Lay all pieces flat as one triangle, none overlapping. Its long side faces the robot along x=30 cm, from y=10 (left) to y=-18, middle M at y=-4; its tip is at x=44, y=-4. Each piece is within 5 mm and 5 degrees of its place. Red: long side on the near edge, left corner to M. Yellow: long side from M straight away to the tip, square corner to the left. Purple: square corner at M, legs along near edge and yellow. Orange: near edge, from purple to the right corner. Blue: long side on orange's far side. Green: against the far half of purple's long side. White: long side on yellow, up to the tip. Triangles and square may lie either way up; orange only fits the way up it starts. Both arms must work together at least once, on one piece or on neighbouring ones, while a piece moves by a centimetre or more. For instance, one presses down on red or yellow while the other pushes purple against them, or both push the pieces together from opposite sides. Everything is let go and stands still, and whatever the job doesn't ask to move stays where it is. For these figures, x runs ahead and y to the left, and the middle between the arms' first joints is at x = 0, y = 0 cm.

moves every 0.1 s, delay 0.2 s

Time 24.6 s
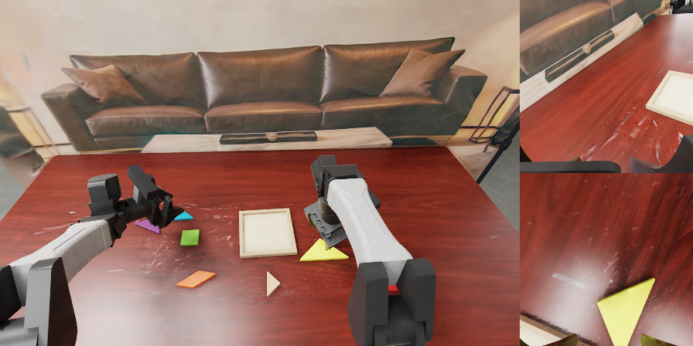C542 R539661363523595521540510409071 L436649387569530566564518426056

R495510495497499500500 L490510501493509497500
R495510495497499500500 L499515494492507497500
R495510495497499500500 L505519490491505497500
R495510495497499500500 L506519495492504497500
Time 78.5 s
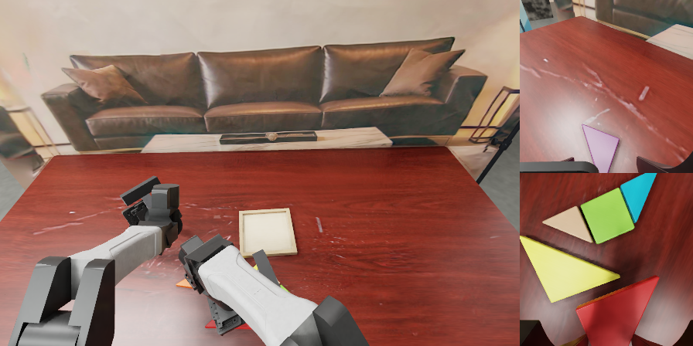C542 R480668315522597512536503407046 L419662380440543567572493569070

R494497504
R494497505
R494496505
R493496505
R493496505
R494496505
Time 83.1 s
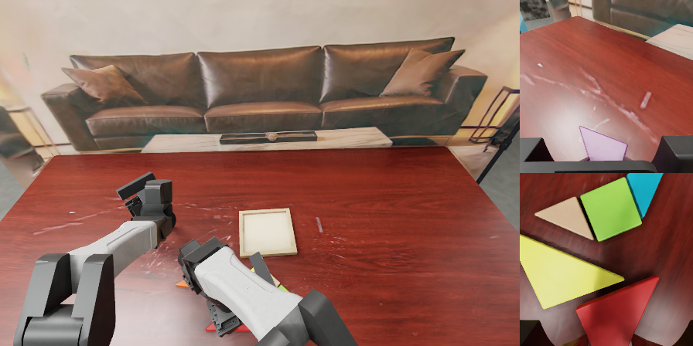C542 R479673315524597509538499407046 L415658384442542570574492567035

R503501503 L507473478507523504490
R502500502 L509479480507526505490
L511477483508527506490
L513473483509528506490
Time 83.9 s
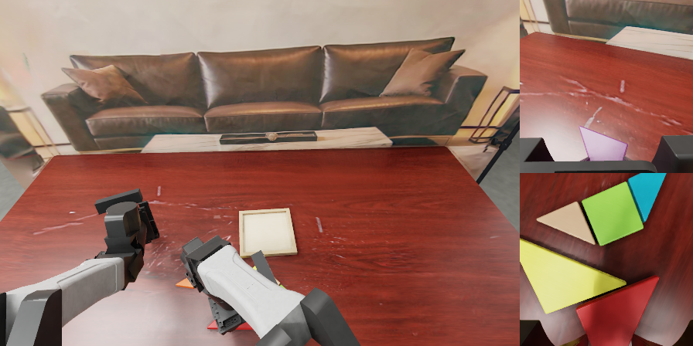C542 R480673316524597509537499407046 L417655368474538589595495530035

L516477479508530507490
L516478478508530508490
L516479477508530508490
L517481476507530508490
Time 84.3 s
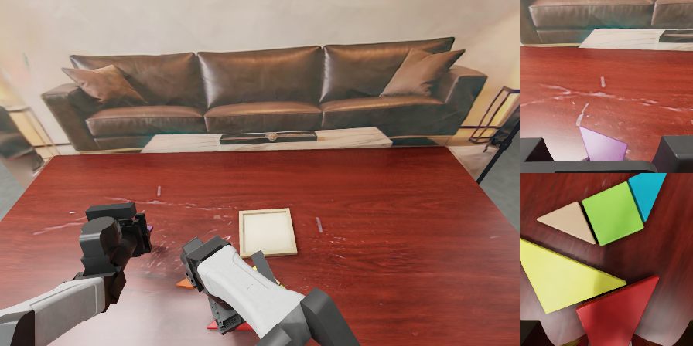C542 R480673316524597509537499407046 L418654361497535593600499504035

L517482475507530509490
L517483473506529509490
L517490471504529508490
L518497469502529508490
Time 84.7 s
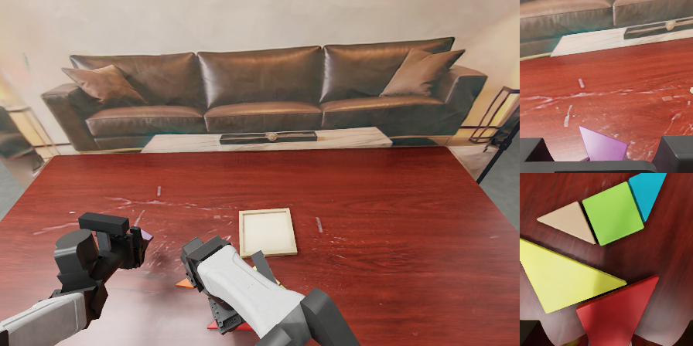C542 R480673316524597509537499407046 L420652355519533593597505478035

L517514471497525505490
L516528473493520502490
L515534477491516499490
L513538481490511498490
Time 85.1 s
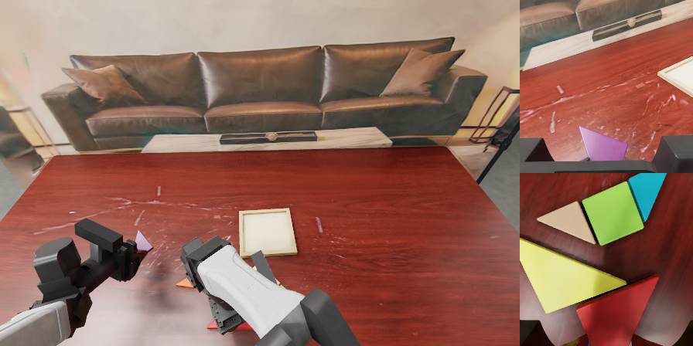C542 R480673316524597509537499407046 L423653349537534586590511457035

L510537483489507497490
L508529486491504497490
L506521489494502498490
L504516491496501498490
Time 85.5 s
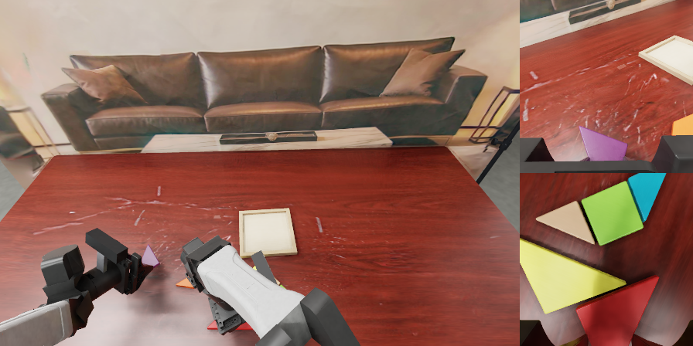C542 R480673316524597508537499407046 L425664345545542579586504449035

L504513492496501498490
L504513492497501498490
L504512492497501499490
L503512492497501499490
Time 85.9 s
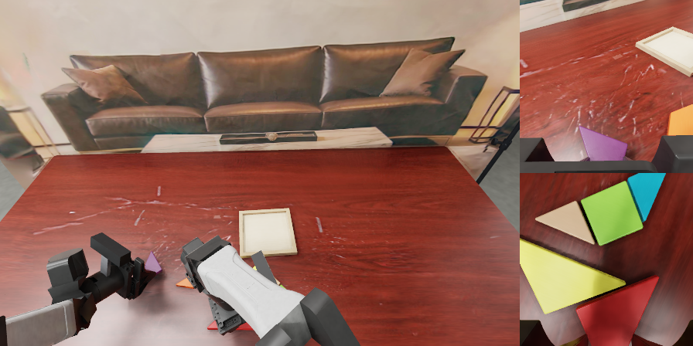C542 R480673316524597508537499407046 L425668344546544577586501448035

L503511493497501499490
L503510493497501499490
L503507493
L503503494
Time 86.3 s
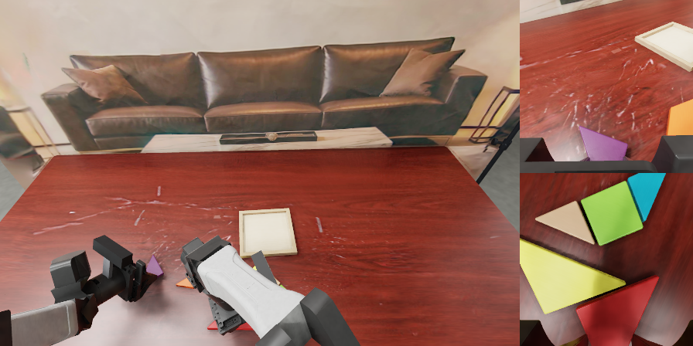C542 R480673316524597508537499407046 L426671343547546576586499448035

L503502495
L503502495
L503502495
L503502495
L503502495
L503502495
L502501496
L501500497
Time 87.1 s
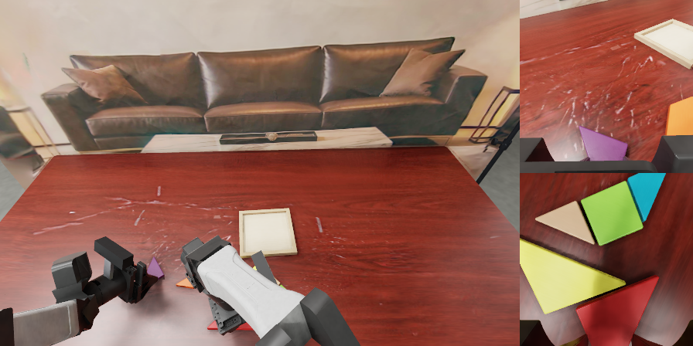C542 R480673316524597508537499407046 L426672343547546575585498448035

L501499498
L500499498
hold
hold
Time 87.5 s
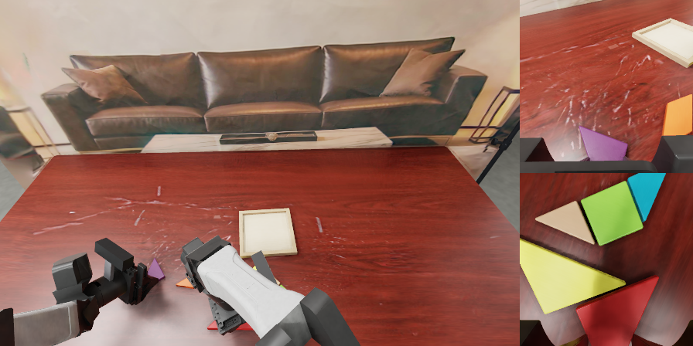C542 R480673316524597508537499407046 L426672342548546575585497447035

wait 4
R500500500500500500525 L500499499500499500525
R500500500500500500525 L500499499500499500525
R500500500500500500520 L499499500500499500520
L498497503
L497497504
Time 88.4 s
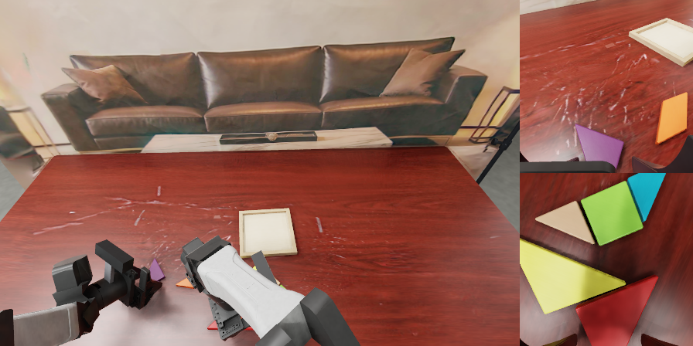C542 R480673316524597508537499407071 L427673341549546574584496447061

L497497504
L497497504
L497497504
L497497504
L497497504
R499492502502500501500 L496489505503499502500
R497483503504500503500 L496481507505499503500
R497466506508500506500 L496463510510499504500
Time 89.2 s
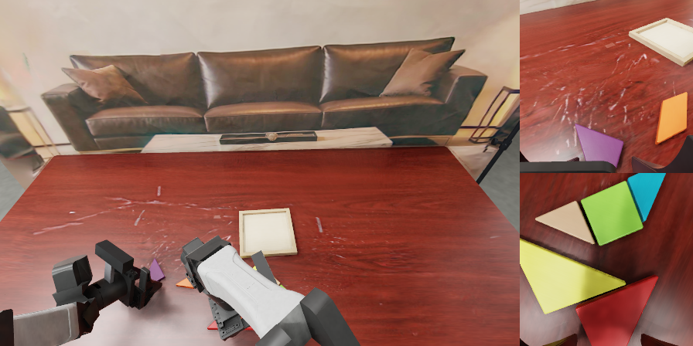C542 R480673316524597508537499407071 L427673341548547574585496447059

R497449508511499509500 L496448513514499505500
R511450509511498509500 L497448514511496505500
R525459509509497507500 L499457512506492505500
R536475507505497504500 L499469511500490503500
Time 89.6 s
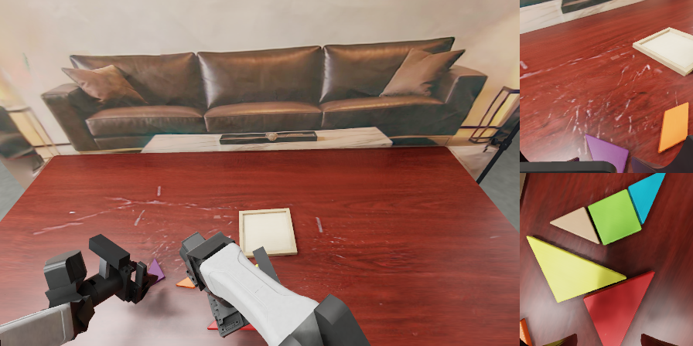C542 R479662317517597517538509408071 L425661343544541580586506449059

R541490507501495501500 L502483509495489502493
R540498506500494500500 L501491508491487501493
R540499505499492500500 L500496506489486500500
R526498504500493500500 L499498503492489499500
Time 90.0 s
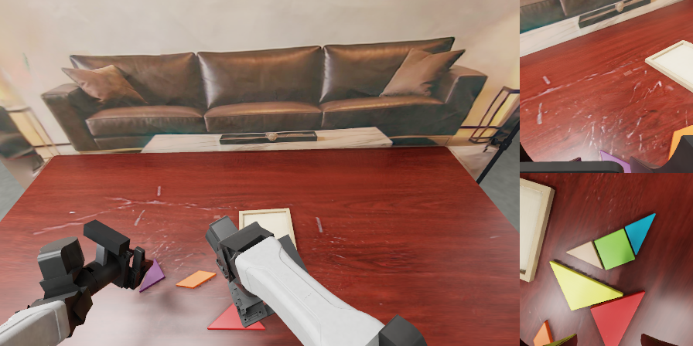C542 R493656319514597519538512409071 L425654346534544583590509458049

R526495505501493501500 L498497503492489499500
R529495505501493501500 L499498504491488499500
R537496503500492500500 L501495507490488499500
R529496504500494500500 L502495507493491499500
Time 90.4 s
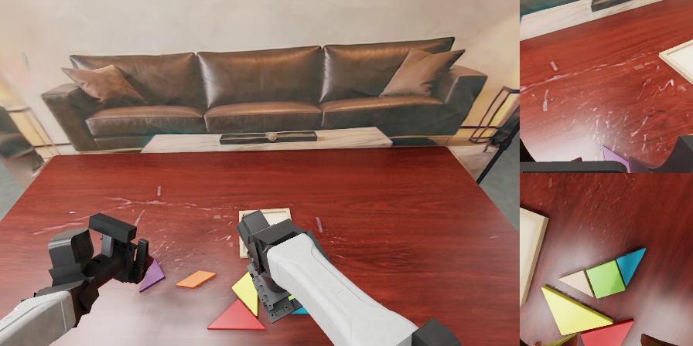C542 R503657320514597518543511410071 L424655346524553581595506468053

R529497505500494500500 L501500505491490498500
R530498504499493500500 L500507502488489498500
R538498502498492500500 L502508503486488498500
R530497502499494500500 L503508503490491498500
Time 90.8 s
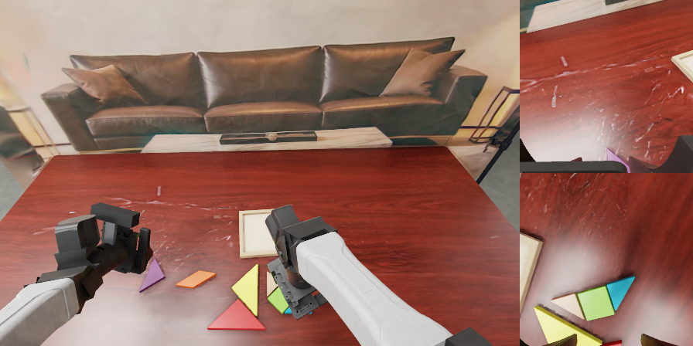C542 R514656321513598517546509412071 L424652349516558580597505477053

R531496502499494500500 L503508502489491497500
R531497502498492500500 L502510501488490497500
R538497502497492500500 L502508504486488497500
R530498502498494500500 L504507504490491498500
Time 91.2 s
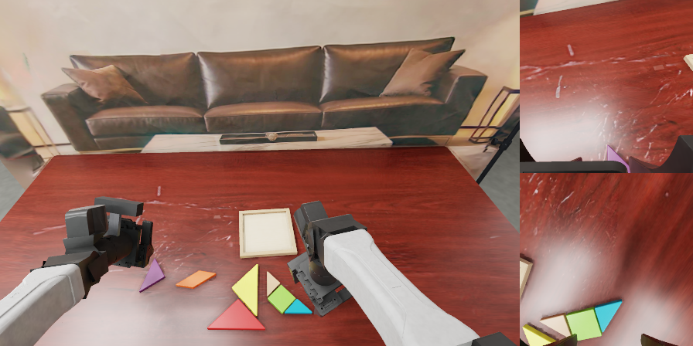C542 R525656321512598514549506413071 L423652350509565575599503486053

R531497502498493500500 L504508502489491497500
R532497502497492500500 L503510500487490497500
R538497503496492501500 L503510503486488496500
R530497504497494501500 L504508502489491497500
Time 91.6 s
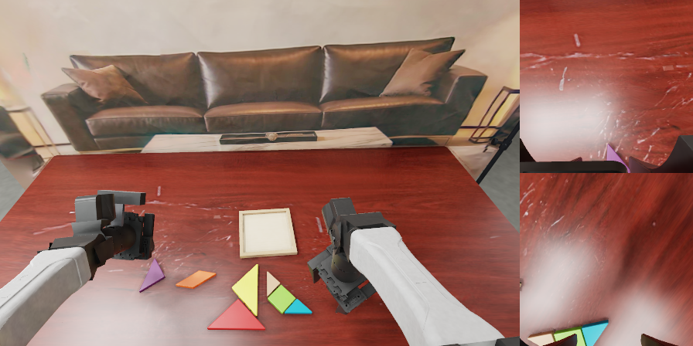C542 R536656322511599512553504415071 L424651351503572569600501495053

R531500504496494501500 L504508500489491496500
R532503503494492501500 L504510500487490496500
R536504503492492502500 L504509503486489496500
R542503503492492502500 L505510504485487495500
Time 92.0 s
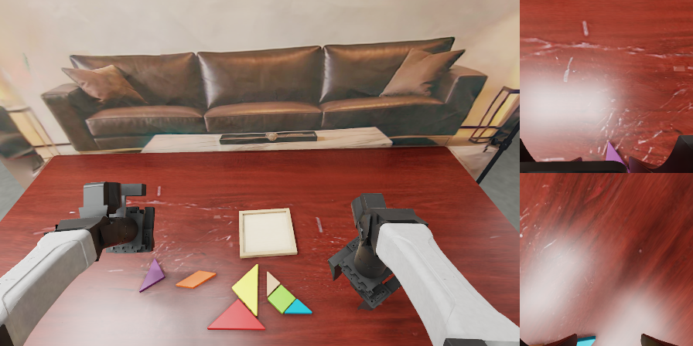C542 R548655323510599511556504417071 L423651352498578562600499505053

R541503501493492502500 L506510501484487495500
R530502499494492502500 L506511498485488495500
R521503499494493502500 L506520495485491496500
R515503500495494502500 L506527493486493496500
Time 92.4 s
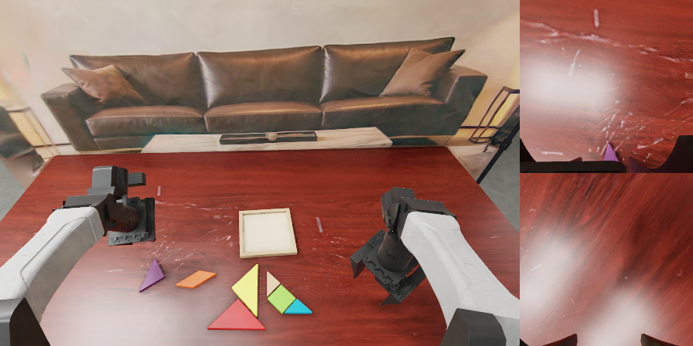C542 R562655324509599507559500419071 L423650355493585553598497517053

R512503501495495502500 L506530494487495496500
R511503500496497502500 L506528496489496497500
R507503500496498501500 L506522498492498498500
R504503500497498501500 L505516501495499498500
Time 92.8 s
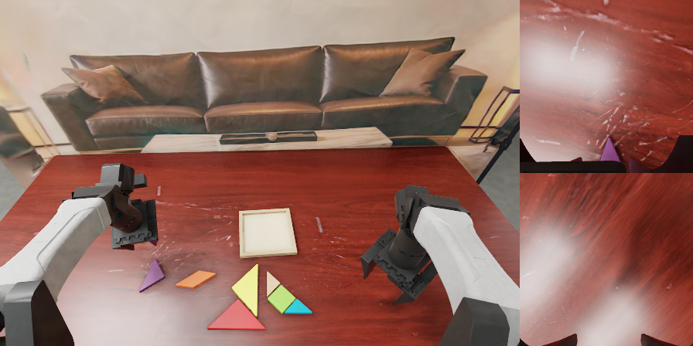C542 R566655325507600504562499422071 L423657353492591541597498524053

R501504500 L506514503497499498500
R501504501 L506515504498499498500
R501504502 L506516504497500498500
R501504501 L505516504497500498500
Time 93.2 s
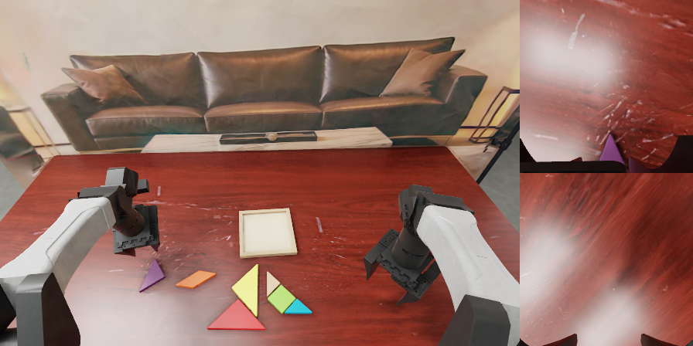C542 R567655324507600504563498423071 L423659352492592537597498525053

R501504502 L505514504
R501504502 L505511505
R501504502 L505507505
R501504502 L505507506
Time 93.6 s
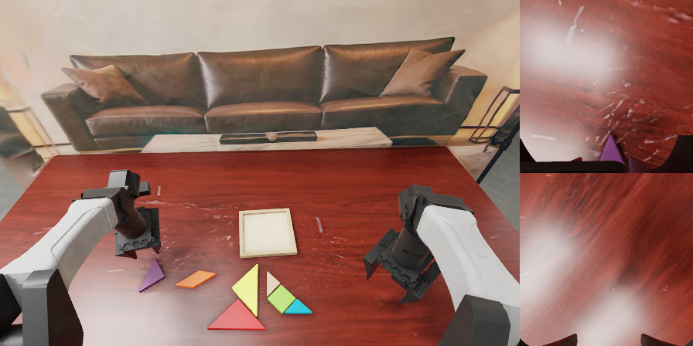C542 R567655324507600504564498423071 L423662351492593535597499525053

R501504502 L505507506
R501503501 L505507506
R501502500 L505507506
L505507506
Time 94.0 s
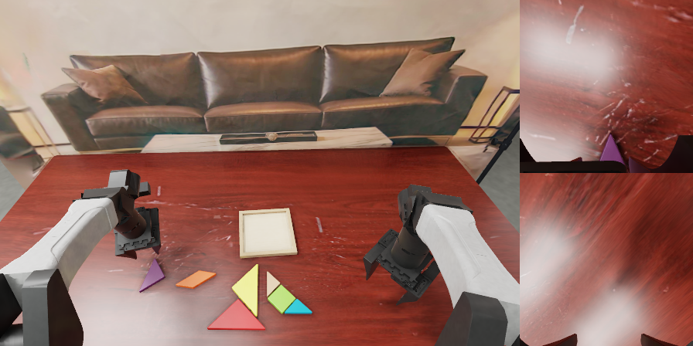C542 R567656325506600502564498423071 L423661351492593535597498525053

L505508505
L505507504
L505506503
L505505504
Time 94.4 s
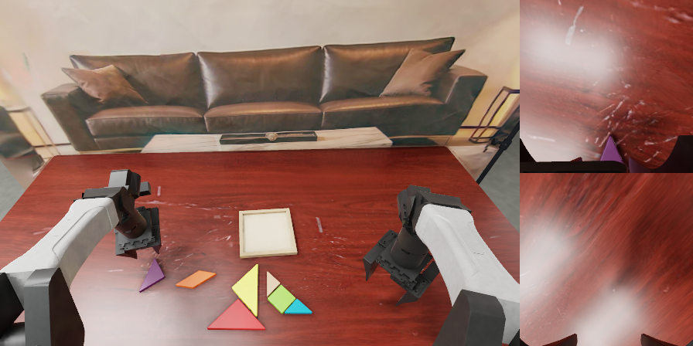C542 R567656324506600502564497423071 L423662352492593535597498525053

L505505504
L505506504
L505505504
L505505504
L505506504
L505505504
L505505504
L505505504
L505505504
L505505504
L505505503
L503503502
L502501502
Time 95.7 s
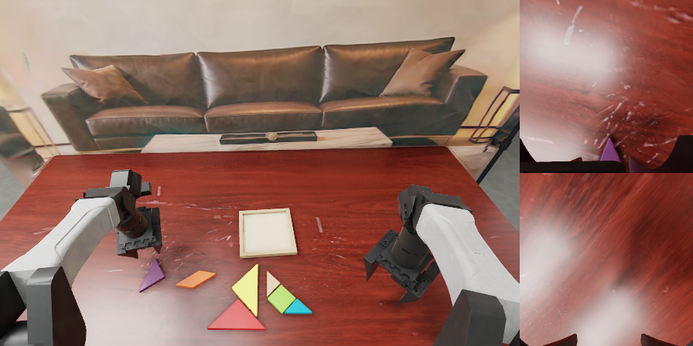C542 R567656324506600502564497423071 L424663352493594534597498525053

L501500502
hold
L501508500499500499500
L502515499498500499500
L502516499497500499500
L502517499497501499500
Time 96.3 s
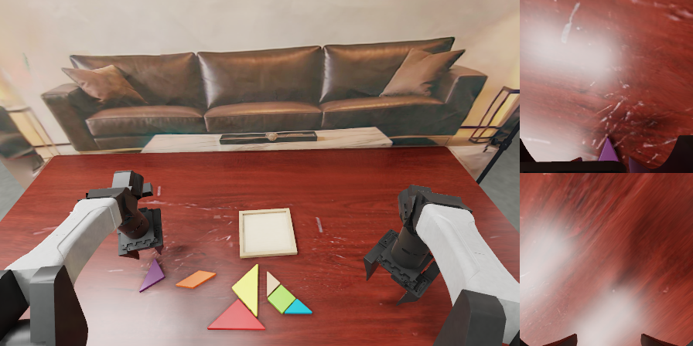C542 R567656324506600502564497423071 L424664352493594534597498526053

L502516499497501499500
L502513499
L503511499498501499500
L503510500
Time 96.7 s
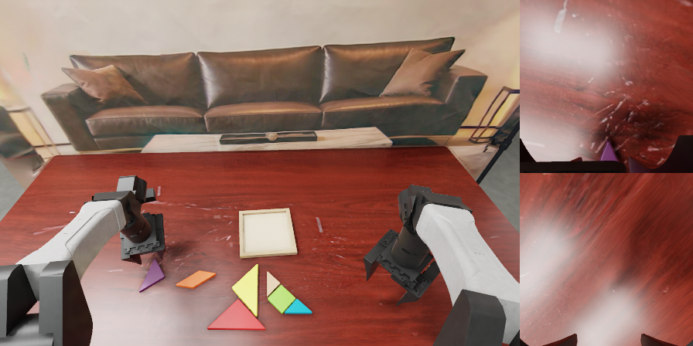C542 R567656324506600502564497423071 L424669351493595529597499526053

L503511499498501499500
L502512499
L502510499
L501506500
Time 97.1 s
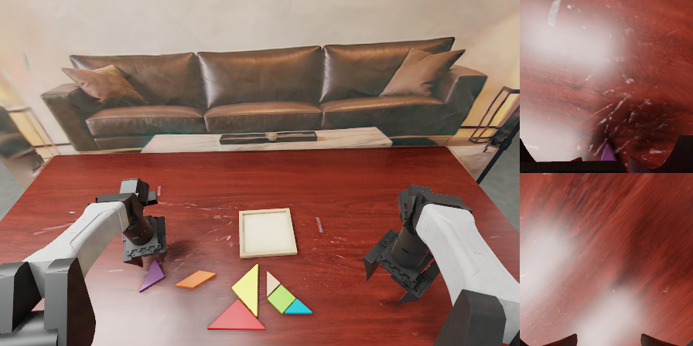C542 R567656324506600502564497423071 L425672351493596527597500525053

L501505500
L501505500
L501505500
L501505499
L501505499
L501505499
L501505499
L502505499
L501504499
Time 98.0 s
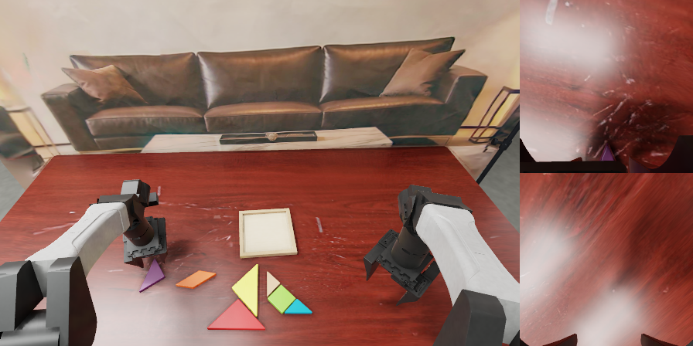C542 R567656324506600502564497423071 L425672351493596527597499525053

L501504499
L501504499
L501504499
L501504499
L501503499
L501503499
L501503499
L501503499
L501503499
L501503499
L500503499
L500502499
hold
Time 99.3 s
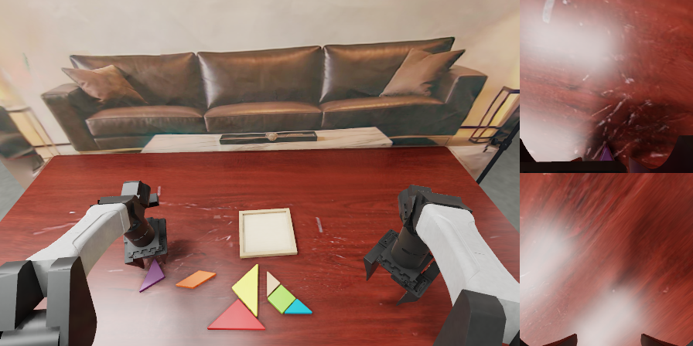C542 R567656324506600502564497423071 L425673351494596527597499525053

hold
hold
hold
L500500500500500501460
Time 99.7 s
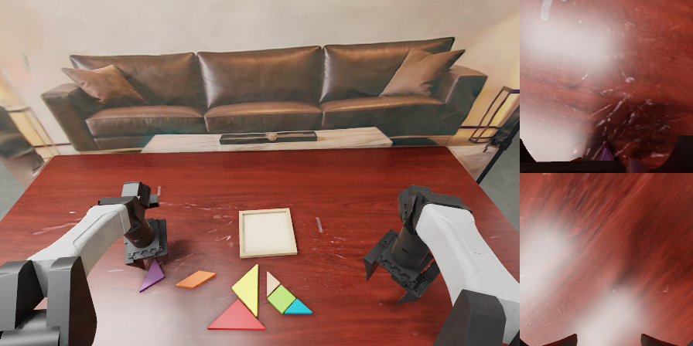C542 R567656324506600502564497423071 L425674351494596527597499525053

L500500500499500500460
L500499500499500500471
L499499500500500501491
L499499500500500501492
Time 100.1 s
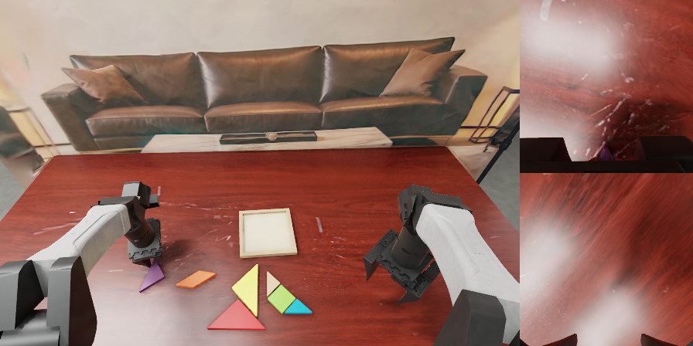C542 R567656324506600502564497423071 L425674351494596527597499525018

L499499500499500501492
L499499500499500500492
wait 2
L499490502502500501490
L499481504504500501490
L499463507509500501490
L500445509513500501490
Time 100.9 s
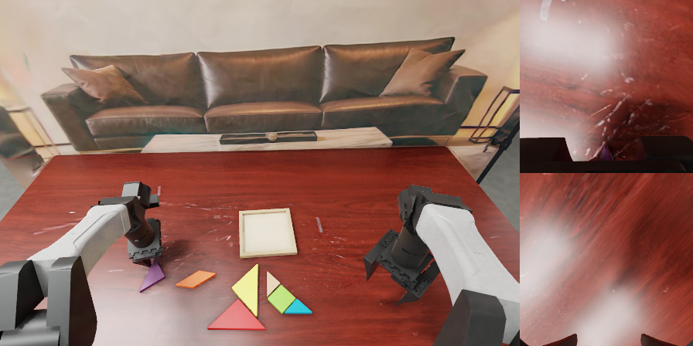C542 R567656324506600502564497423071 L425674351494596527597499525018

L509433506516507502490
L518427502518513503490
L529445494513520503490
L534467489508524503490
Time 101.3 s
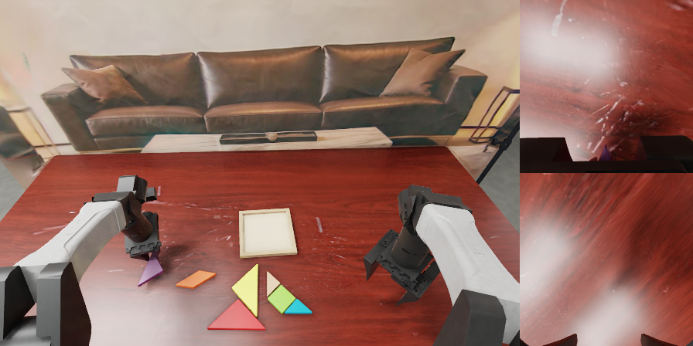C542 R567656324506600502564497423071 L427662352494593537598498521018

L535485486504526503490
L533493484502527504490
L532490485504527504490
L533483488506527503490
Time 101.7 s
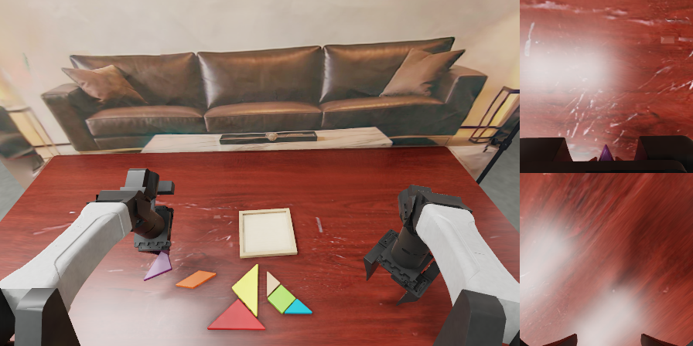C542 R567656324506600502564497423071 L439658347502592539600499497018

L534478490508527503490
L534478491508528502490
L533480490508528502490
L533483488506528502490
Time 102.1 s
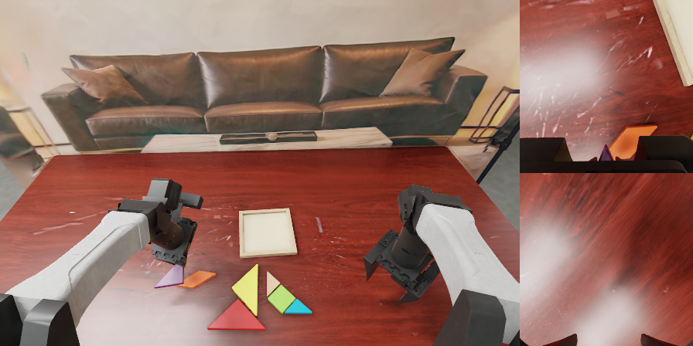C542 R567656324506600502564497423071 L450658342510592538595502470018

L533484488506527502490
L533484488506527502490
L533484486506527502490
L533484486506527502490
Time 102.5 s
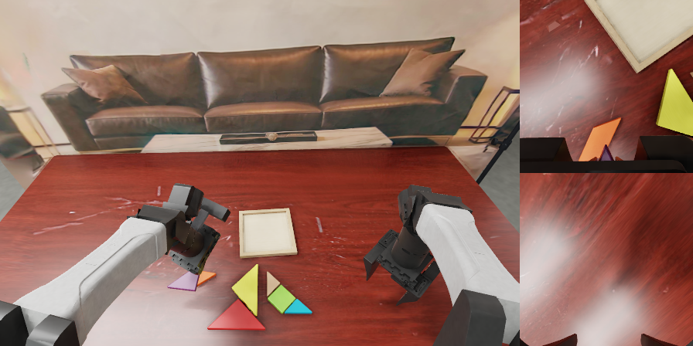C542 R567656324506600502564497423071 L462658338519592535584504445018

L533484486506527502490
L533484485506528501490
L532485484505528501490
L531485483505527501490
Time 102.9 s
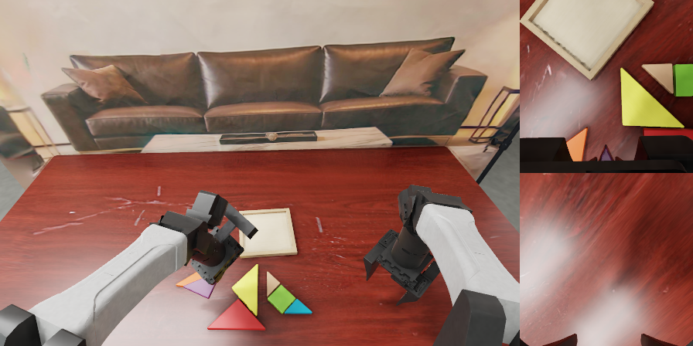C542 R567656324506600502564497423071 L474658333526592530565506425018

L531485483504527502490
L531485482504527502490
L531485482503527502490
L532485484504527501490
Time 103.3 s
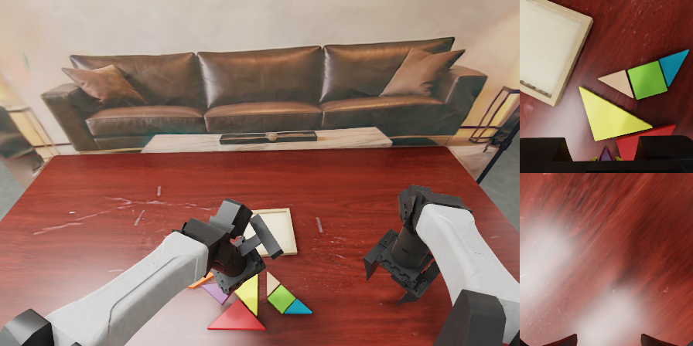C542 R567656324506600502564497423071 L485658327531592523542508410018

L533485486504527501490
L533488486503528501490
L533491485502528502490
L532495485502528502490
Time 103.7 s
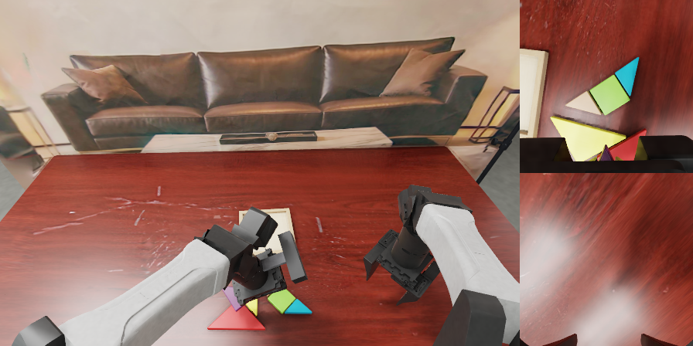C542 R567656324506600502564497423071 L495656323535592517520511403018

L531496483501527503490
L531496483501527503490
L531496484501527502490
L530497484501527502490
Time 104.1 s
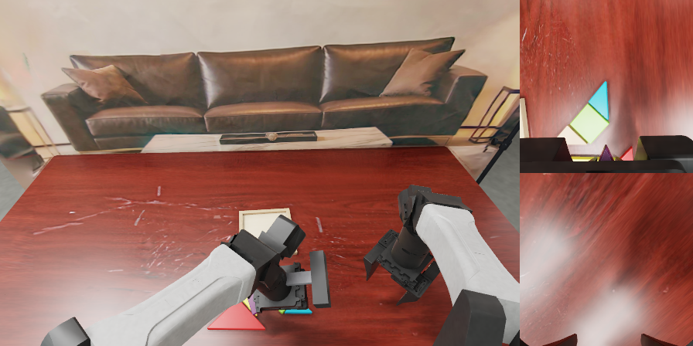C542 R567656324506600502564497423071 L507656317537593507489512401018

L519497489501519502490
L509506493499513503490
L502512496497508504490
L500515497496506505490
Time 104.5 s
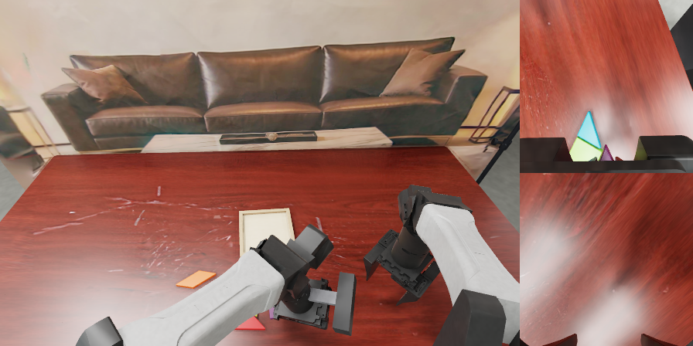C542 R567656324506600502564497423071 L516657312536593499468512406018

L501514498497505504490
L500507499498503502490
L500502500499502501490
L501501501
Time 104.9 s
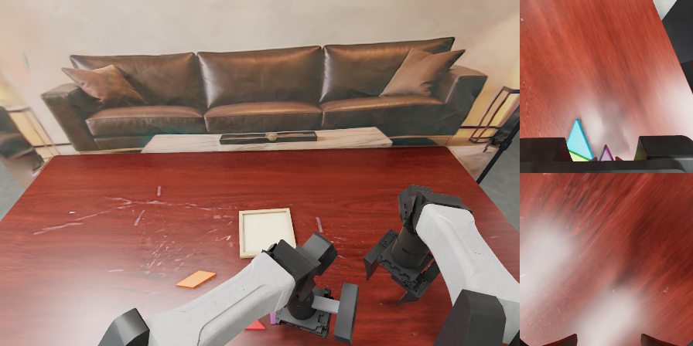C542 R567656324506600502564497423071 L516663311531595494464506407018

L500503501499502501490
L500505500499502502490
L500505500
L500503501499501501490
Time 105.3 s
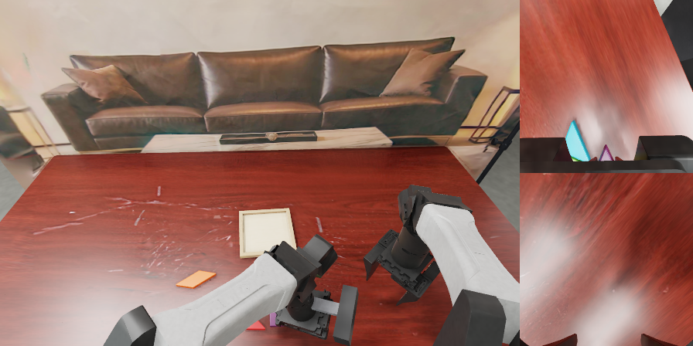C542 R567656324506600502564497423071 L515666311529595492463504407018

hold
L501497501
L501495502
L502494502
